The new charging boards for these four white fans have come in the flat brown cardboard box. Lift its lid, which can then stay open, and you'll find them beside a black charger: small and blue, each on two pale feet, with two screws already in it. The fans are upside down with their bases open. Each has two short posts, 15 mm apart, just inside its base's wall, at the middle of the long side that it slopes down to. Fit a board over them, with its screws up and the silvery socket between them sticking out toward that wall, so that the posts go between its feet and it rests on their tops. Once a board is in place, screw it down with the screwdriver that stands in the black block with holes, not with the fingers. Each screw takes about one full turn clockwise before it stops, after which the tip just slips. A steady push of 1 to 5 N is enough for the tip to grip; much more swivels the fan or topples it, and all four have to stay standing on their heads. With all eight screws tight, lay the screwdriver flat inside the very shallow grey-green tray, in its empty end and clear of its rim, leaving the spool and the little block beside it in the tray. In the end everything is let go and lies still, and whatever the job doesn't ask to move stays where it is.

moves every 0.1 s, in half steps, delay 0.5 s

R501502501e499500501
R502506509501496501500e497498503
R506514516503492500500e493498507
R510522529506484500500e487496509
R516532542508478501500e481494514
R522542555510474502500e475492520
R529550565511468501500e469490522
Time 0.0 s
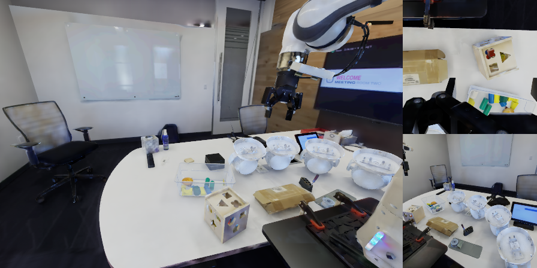C520 R569540391489598486404486474088e648458306

R533558570513462499500e466490528
R538562573514458498500e461488532
R542566575514454498500e462490536
R548570575514450498500e462490539
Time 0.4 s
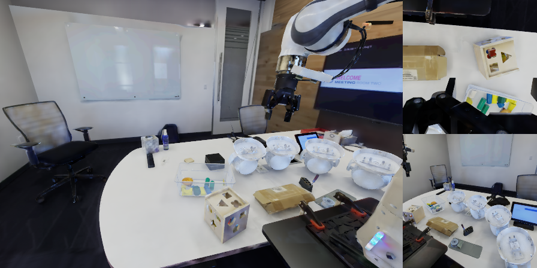C520 R570543393489598486407485467088e647457307

R552574577514446498500e462490542
R555576574516442497500e463490546
R558578571514440495500e466492549
R561578566514438495500e469492552
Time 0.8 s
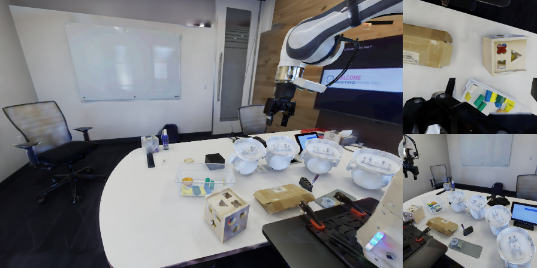C520 R574551402490599489414486451088e643456311

R564578563513438497500e473494554
R566578559512436495500e474496555
R566576554512436495500e477496555
R564574548512436495500e481498557
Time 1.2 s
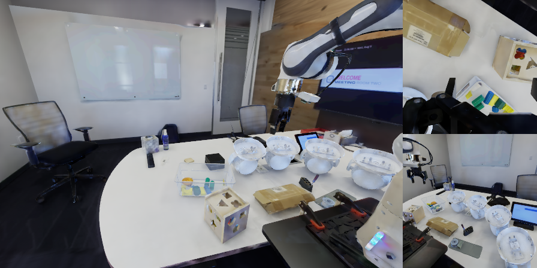C520 R582562413493600494430490429088e638454317

R561570542510436496500e485500556
R560566538510438496500e488500553
R556562533510440496500e491502550
R552558529510444496500e496502549
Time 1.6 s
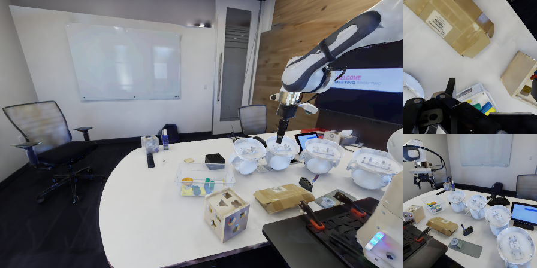C520 R591574421496600497455496411088e635454325

R548552524507448496500e497502545
R543546521507452496500e499504541
R539540519506456498500e499504538
R533534516507460499500e501504531
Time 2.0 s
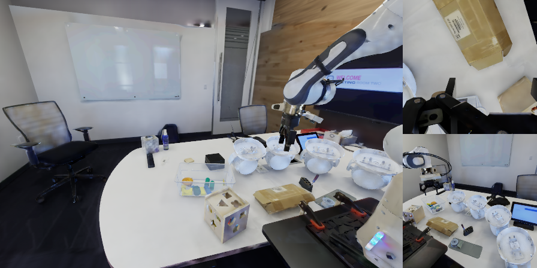C520 R601586427497600500487500401088e633453334

R528528513507466499500e501502526
R521522511506474498500e502502520
R516514509506482498500e501502513
R511506509504488499500e501500507
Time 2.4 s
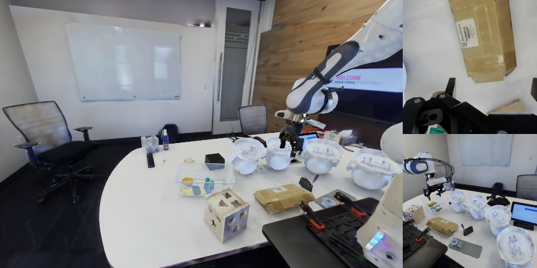C520 R607592429498600502509502400088e633454339

R508502509504492499500
R507500507504494499500
R507498507504496499500
R507498507
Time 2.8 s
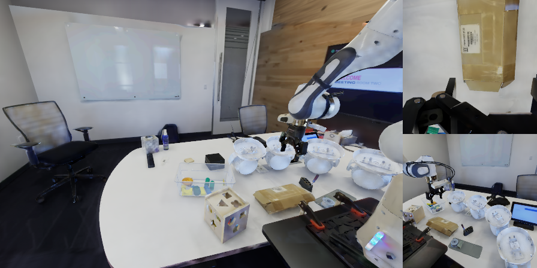C520 R610597430498600503523503403088e633454343

R507498507
R507500507
R505500503
hold
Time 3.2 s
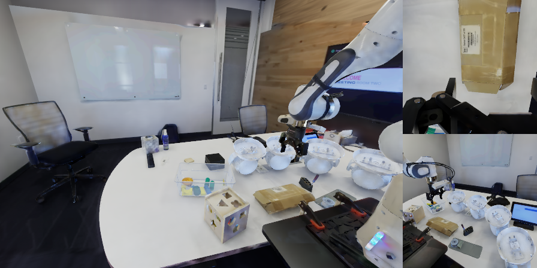C520 R611597430498600503526503404088e633454344

hold
hold
hold
hold
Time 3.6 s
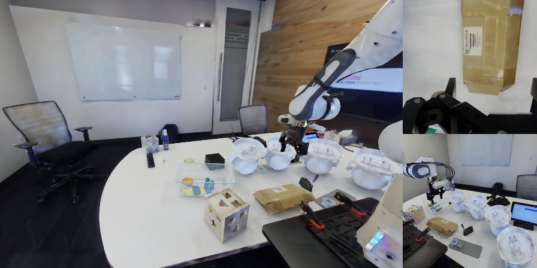C520 R611597431498600504527505404088e633454344

hold
R501502499e500500500
R504508496497500497500e501500507
R511518488495500494500e502502514
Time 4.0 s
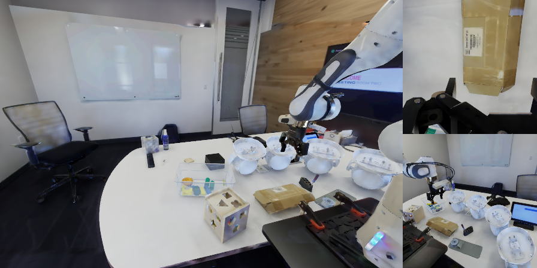C520 R611597431498600505528505404088e633454344

R517532480491500492500e503504527
R522546470488504489500e506506540
R526556463484504488500e508510551
R528564456481504485500e512512562
R531570451480504483500e519516569
R534574445478504482500e525520577
R535576440478504482500e533524580
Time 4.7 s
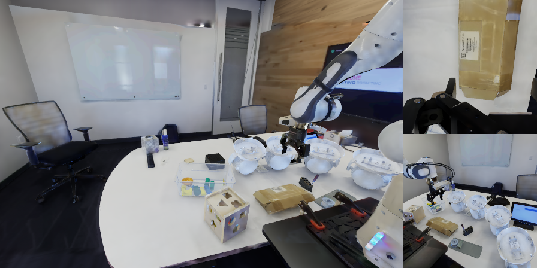C520 R614600429502600503530503405088e633454346

R532576437480502483500e542528583
R525574435481502485500e550532584
R518572436482502486500e557536583
R511568440485500489500e566542580
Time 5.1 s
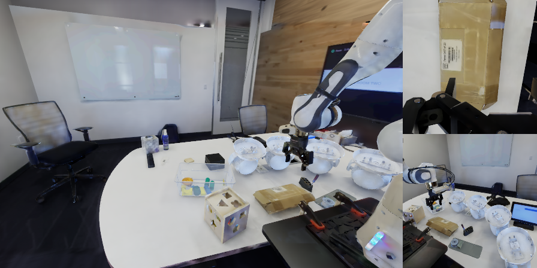C520 R618608423509599496531493405088e635456353

R505564445491500492500e573546577
R497558454495500497500e582550572
R488552462499502499500e590554565
R480546472503502503500e593556557
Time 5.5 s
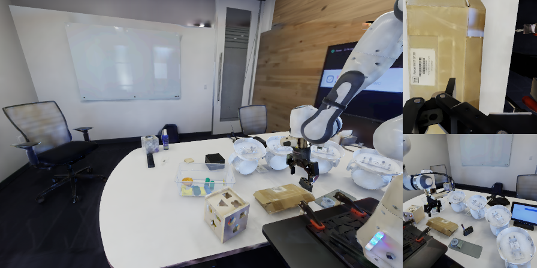C520 R623619413518598489533483407088e641459363

R471542483508502506500e598560550
R466534495512504511500e598562541
R460528506516506512500e600564534
R456520517519508515500e598566526
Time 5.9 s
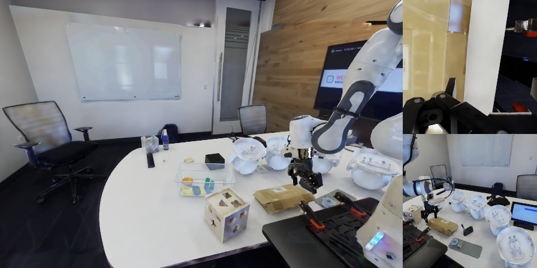C520 R624628405521597486536479409088e650465372

R454514527520510517500e597566519
R452508537522512518500e591564513
R455502543524514518500e586564507
R458498546524514518500e579560502
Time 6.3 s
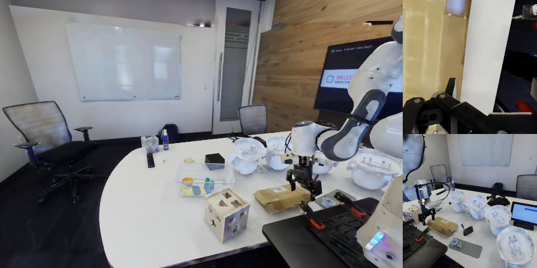C520 R619633401517598492540486409088e662471378

R462494547523516517500e571556499
R468492545519516515500e562550498
R473492542516514512500e551544497
R482494537514512509500e540536500
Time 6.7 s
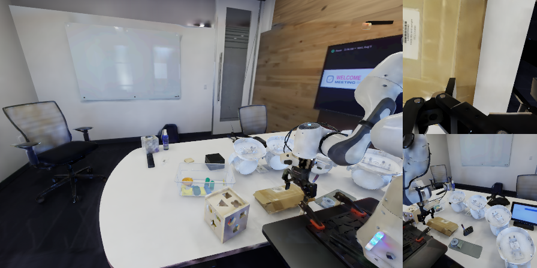C520 R612634404506600503540500408088e675478379

R490498528510510505500e528528502
R499504520506510500500e517520504
R502506514503508497500
R505508512503508497500
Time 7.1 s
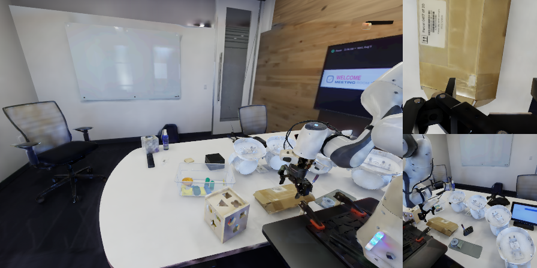C520 R605631410495599515535516408088e685485378

R506508510502508496500
R509508510502508496500
R505506509500506497500
R502504506
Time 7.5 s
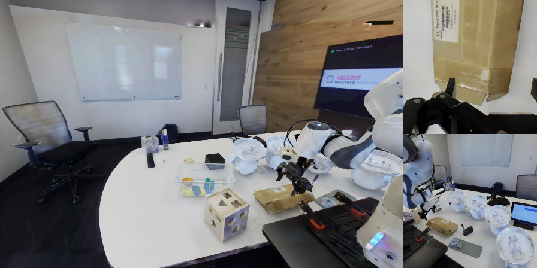C520 R603630412492598518533520408088e688487377

R500502503
hold
hold
hold
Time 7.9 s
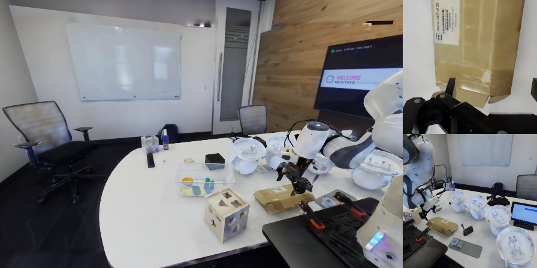C520 R604631413493598519531521407088e689488377

hold
R500526497508500501500
R502552496517500504500
R499580490524500509500
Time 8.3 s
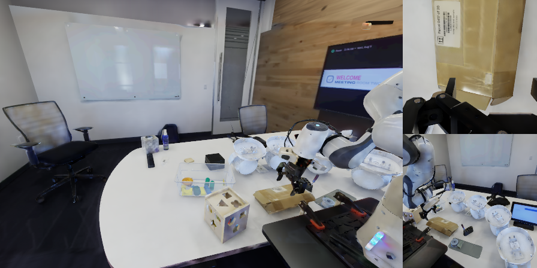C520 R604631413493598519530521407088e689489378

R495598483523500511500
R490594482519502512500
R483582493513502512500
R478572506511502512500
R481560514507500507500
R483554517504500504500
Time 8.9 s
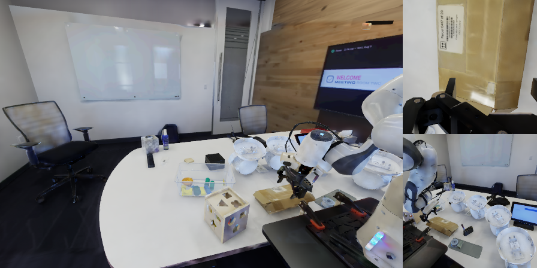C520 R606637414493595530531531410088e691494381

R486542515
R488532511
R494512505
R497496503
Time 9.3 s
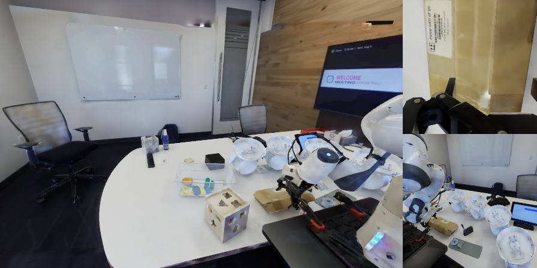C520 R605649414489591540528541413088e697510385

R499470501
R499450501501498501500
R498420510
R503398513501498501500
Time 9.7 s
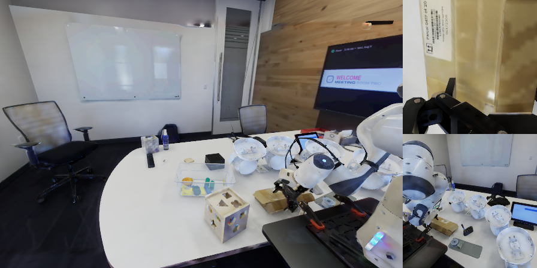C520 R603654417488591541527542414088e697517387

R506384524501498499492
R508378533501496499492
R506392543493494495480
R503406551484492491486
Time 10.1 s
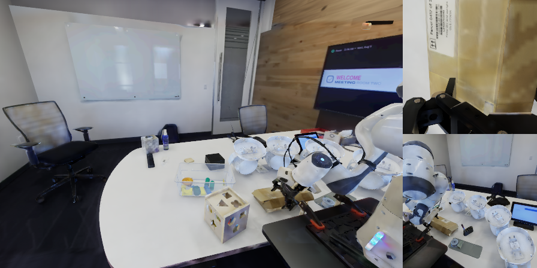C520 R601651419487590542527544414088e697516387

R498426561472492487475
R491436575465492485485
R484452584460492485476
R476464593457492485485
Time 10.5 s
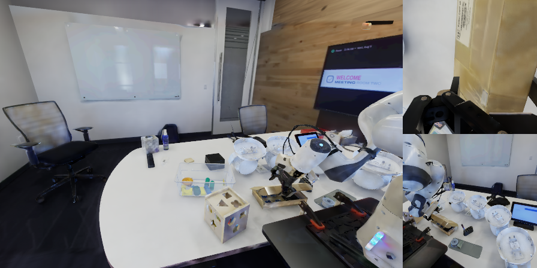C520 R598636425486589543523546414079e696506383

R473480596460492488485
R474496595461492486493
R478512584469492490492
R478526575475494496500
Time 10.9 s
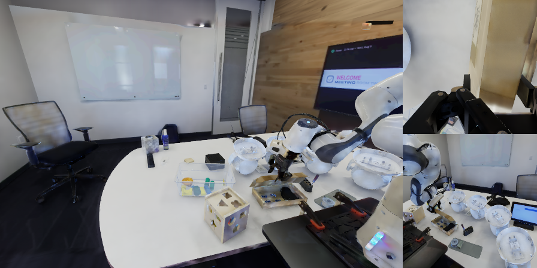C520 R597626433491595528526530408053e689495383

R481538563482494500500
R487544554487496503500
R492542542490496504500
R495536534493496504500
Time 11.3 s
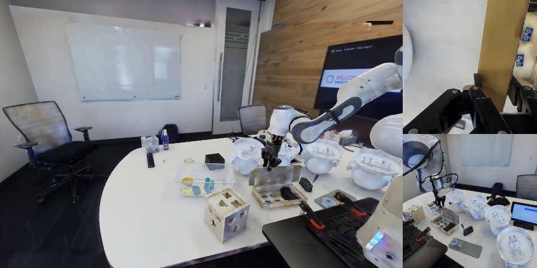C520 R592622449500600508528507404034e678494391

R498526525494496502500
R502520520496496501500
R506482510496496498500
R511448504496496498500
